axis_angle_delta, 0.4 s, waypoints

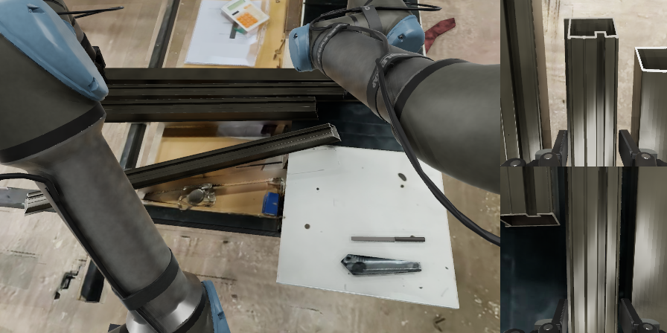R 690 -130 31, 0 -1 -100, 100 7 0, 48. L 643 522 25, 0 0 -100, 100 7 0, 49. Camera 75 -2 751, 45 11 -89, 12 -99 -6

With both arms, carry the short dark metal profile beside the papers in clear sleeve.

right position: 0.0 0.0 2.0; rotation: -0.01 0.05 -1.00 0.4; gripper: 7.0
left position: -0.2 0.0 1.6; rotation: 0.08 -0.04 1.00 0.5; gripper: 5.6
